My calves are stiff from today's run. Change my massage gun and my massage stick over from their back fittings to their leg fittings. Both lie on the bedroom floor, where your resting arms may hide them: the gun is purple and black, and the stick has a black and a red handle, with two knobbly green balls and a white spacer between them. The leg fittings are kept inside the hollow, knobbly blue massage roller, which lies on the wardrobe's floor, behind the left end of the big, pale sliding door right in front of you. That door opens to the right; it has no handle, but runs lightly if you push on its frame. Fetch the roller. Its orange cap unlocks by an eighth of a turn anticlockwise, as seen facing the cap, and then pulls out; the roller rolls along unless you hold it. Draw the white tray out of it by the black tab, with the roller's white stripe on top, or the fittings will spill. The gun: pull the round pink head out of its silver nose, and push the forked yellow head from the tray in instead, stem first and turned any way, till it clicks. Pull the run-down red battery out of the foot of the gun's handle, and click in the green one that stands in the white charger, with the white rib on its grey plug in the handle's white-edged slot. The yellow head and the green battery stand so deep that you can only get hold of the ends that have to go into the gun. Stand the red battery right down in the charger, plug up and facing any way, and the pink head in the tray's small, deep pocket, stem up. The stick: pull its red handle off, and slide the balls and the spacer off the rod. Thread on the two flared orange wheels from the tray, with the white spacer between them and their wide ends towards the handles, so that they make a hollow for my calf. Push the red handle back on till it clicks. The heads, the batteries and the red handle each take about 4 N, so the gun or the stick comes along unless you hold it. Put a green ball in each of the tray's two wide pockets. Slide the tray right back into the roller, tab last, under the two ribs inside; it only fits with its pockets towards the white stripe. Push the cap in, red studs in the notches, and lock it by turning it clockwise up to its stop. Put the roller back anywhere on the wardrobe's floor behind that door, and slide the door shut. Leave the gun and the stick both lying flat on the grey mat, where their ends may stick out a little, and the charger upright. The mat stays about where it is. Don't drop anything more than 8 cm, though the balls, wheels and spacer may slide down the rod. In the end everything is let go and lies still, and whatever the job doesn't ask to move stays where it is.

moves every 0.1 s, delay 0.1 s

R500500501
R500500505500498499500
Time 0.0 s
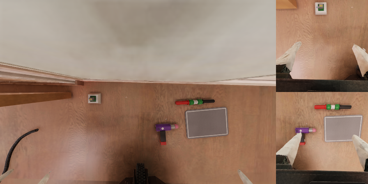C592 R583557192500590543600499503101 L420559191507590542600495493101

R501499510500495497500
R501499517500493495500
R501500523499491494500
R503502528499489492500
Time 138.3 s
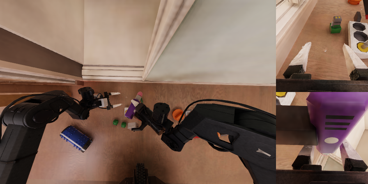C592 R491617234439566543461428557044 L470634236594531513513501401061

R479494520512490514490
R480494517512490514490
R488495512508495509490
R490496510508495509490
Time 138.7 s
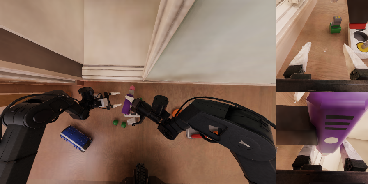C592 R484616241423548542469414541044 L470634236594531513513501401061

R488493509509493511490
R490495510508494509490
R492495509508494508490
R491494507509494509490
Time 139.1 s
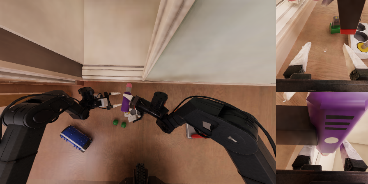C592 R480615243415535539476408530044 L470634236594531513513501401061

R493494507508495509490
R495495505506496507490
R495495504507495508490
R494493505510493510490
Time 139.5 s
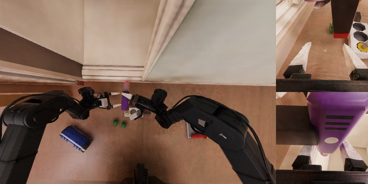C592 R478615245409523535483404521044 L470634236594531513513501401061

R495494505509494509490
R496495505510493510490
R496494503513490513490
R497495503509494509490
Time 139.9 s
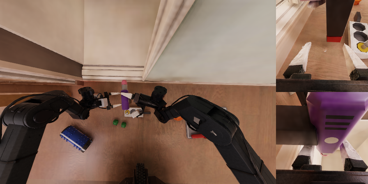C592 R477613246404507527495400507044 L470634236594531513513501401061

R499498502504498503490
R498495500
R497493501
R497492501
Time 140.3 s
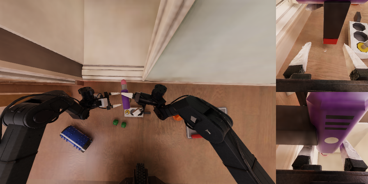C592 R477614247403503525498400503044 L470634236594531513513501401061

R498492501
R498493501
R498495501
R499497501
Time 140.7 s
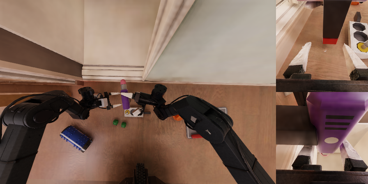C592 R476613247403501524499400502044 L470634236594531513513501401061

R500498501
hold
hold
hold
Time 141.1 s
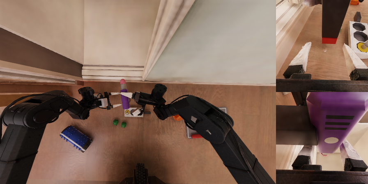C592 R476612247403500524500400501044 L470634236594531513513501401061

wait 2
L506504499499499501500
L512507497498498502500
L519509496
L522509496
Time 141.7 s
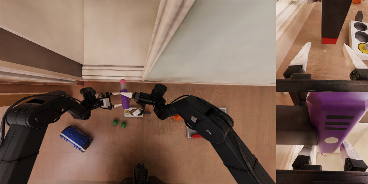C592 R476612247403500524500400501044 L472636236594532514515500401061

L525510499
L527511501
L518507500499500500460
L508503499499500500460
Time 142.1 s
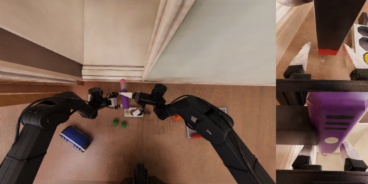C592 R476612247403500524500400501044 L481639236594532514515500401055

L500501499499500500460
L500501499500500500462
L499501499500499501462
L499501500500499501462
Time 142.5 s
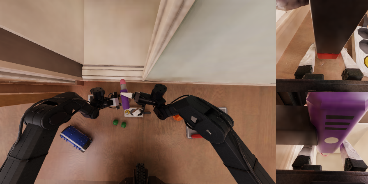C592 R476613247403500524500400501044 L482639236594532514515500401038

hold
hold
L500506499
L500510499
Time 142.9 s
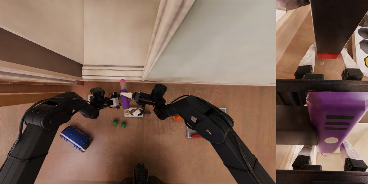C592 R476613247403501524500400501044 L482639236594532514515500401038

L499516498
R499498500 L498521497
R498497500 L497524496500500500490
L499521497
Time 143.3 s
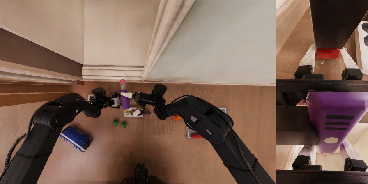C592 R476612247403500524500400500044 L482645236593533515516500401038

R501502501 L500512498501500498524
R501502501 L500505498500500499524
R501502500 L500501500501500499522
R501502500 L500499503501500500505
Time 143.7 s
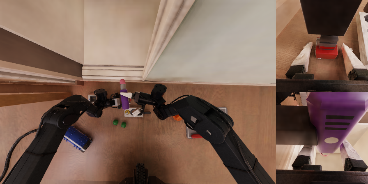C592 R476612247403500524500400500044 L482649235594532514515499401058

R501502500 L500499503
L500498502
L500499502
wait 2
L490496499
L479493497
R510489497499499499490 L471491496
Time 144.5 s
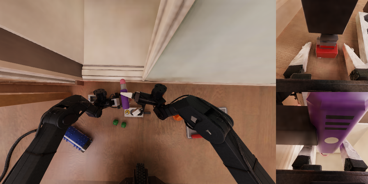C592 R476612247403500524500400501044 L480649234594531514515499401060

R519478493498498497490 L471490497
R516479497 L483493499
R518481500501499498490 L492483493499502499505
R523485496501498498490 L498471486498505497505
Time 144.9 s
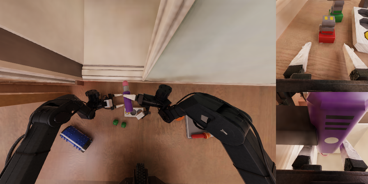C592 R481608244402504522497400504044 L471647233593532515516500401060

R529486492499496497490 L498462484497506496500
R519490496500498498490 L499474493499503498500
R514493498501498499490 L500476490498502497500
R513496494502496500490 L501474480496503495500
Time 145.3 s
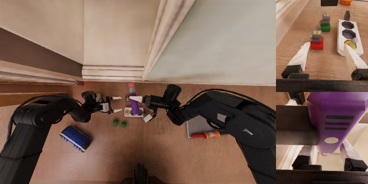C592 R489604242402507519494400504044 L471636228596528508509496401065

R515499492501496500490 L501473474494504494500
R511505495502496501490 L509475477494504492500
R507508497503495503490 L517475481494503490500
R504512499502496504490 L526478496498502491500
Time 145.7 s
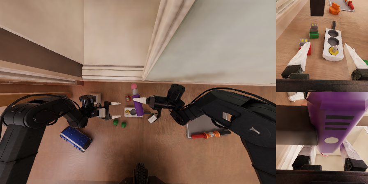C592 R493604240401505513495400502044 L472627219598520502504488401065

R504513501501497503490 L528482508502501493500
R502510500 L522487512503500495500
R501507499 L516490517505499497500
R500505498 L512492517505499498500
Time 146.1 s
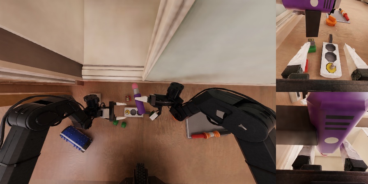C592 R494608241401502510498400499044 L481621220599511501502488401065

R500504498 L510492517505499499500
R501504498 L509493515504499499500
R501503498 L507494512503500499500
R500503498 L506495509
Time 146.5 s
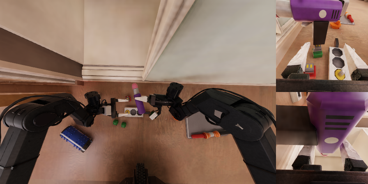C592 R494609241401502510498400499044 L484619226599510502503493400065

R500503498 L505496508502500500500
R500502498 L505496508
R501502498 L505496507502499499500
R501502499 L505496506
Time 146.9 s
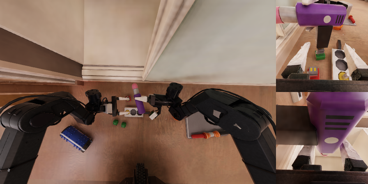C592 R494610241401502510498400499044 L485618228599510503503495400065

R500502499 L505497506
R500501498 L503498504
R500501498 L502498502
R500501498 L502499501
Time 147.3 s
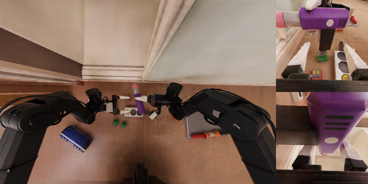C592 R494610241401502510498400499044 L486617230600509503504496400065

R500501498
hold
hold
hold
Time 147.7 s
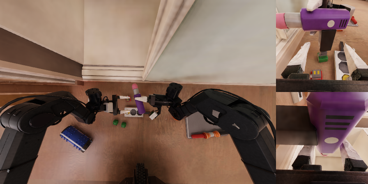C592 R494611240400501510499400499044 L487617230600509503504496400065

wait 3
R501504500500500501490
R502508501500500502490
R502510501
R501510500
R500509500
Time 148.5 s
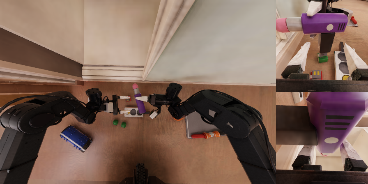C592 R495613241400500510500400500044 L487617230600509503504496400065

R499509500
R500511500
R500512500
R500513500
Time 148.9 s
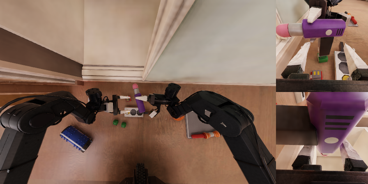C592 R495616241400499510500400499044 L487617230600509503504496400065

R499513499
R499511499
R499506499
R500505500
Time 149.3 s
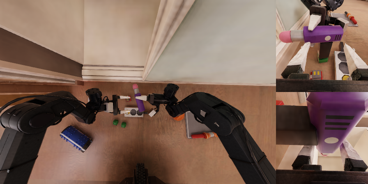C592 R495620241400499510501400499044 L487617230600509503504496400065

R500507500
R500509500
R501509499
R501508499
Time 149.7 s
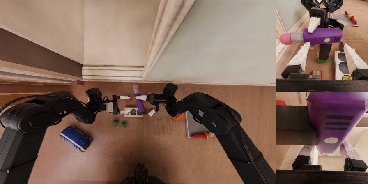C592 R495622241400499509501400499044 L487617230600509503504496400065

R500505500
R501505500
R501504500
R501503501
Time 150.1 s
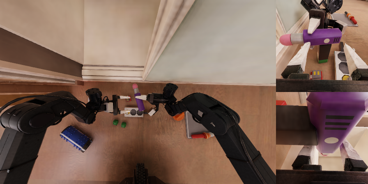C592 R494622241400498509502400500044 L487617230600509503504496400065

R501503501
R501503501
R501503501
R501502501
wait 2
R499491500498501500490 L485500499502501502491
R498480499496501499490 L470501499503502505491
R498475497494500500490 L462502500502501506493
R495470498492499502490 L465499491501501507500
R492470500491499502490 L468497481501501509500
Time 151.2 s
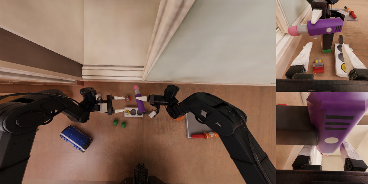C592 R495620240401504512497400506044 L477618230599515502502500400056

R492472499490499501490 L471496476498501509500
R492476496487499501490 L478495472498500510500
R491479494484499500490 L485495467499500510500
R492483495487499501490 L491495472500501507500
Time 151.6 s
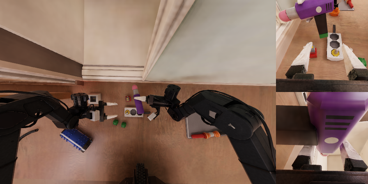C592 R493615239401508512495402521044 L468617220596527501501500400056

R492484493486499501490 L502498477499501505500
R492486490483499499490 L511501480500500504500
R490486486480499498490 L510499484
R489486486480499499490 L504500489
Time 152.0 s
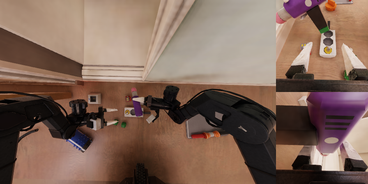C592 R492613236402516511490410542044 L469616214594534501500503400056

R489487486480500499490 L499501495
R490489486480500499490 L499501497
R489490484480499499490 L499501497
R489490484480499499490 L499501497
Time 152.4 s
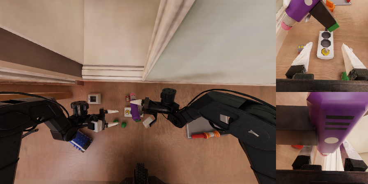C592 R489613231403525508486425565044 L470616212594533500500502400056

R489490484480500499490 L499501498
R488489484480501499490
R487489483479501499490
R487489483479500499490
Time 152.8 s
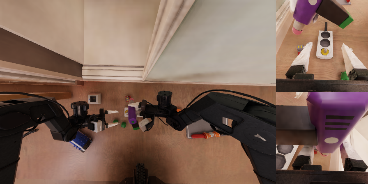C592 R486613225405532502484446583044 L470616212594533500500501400056

R486488484480500500490
R485487485480501500490
R484485484480502500490
R485485485483502501490
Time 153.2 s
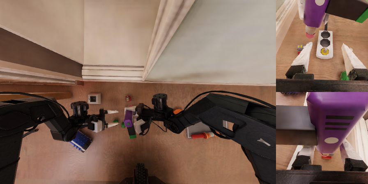C592 R482613219407537495484472595044 L470616212594534500500501400056

R488486488488501502490
R490488488490501501490
R492490488491500501490
R492489488492500502490
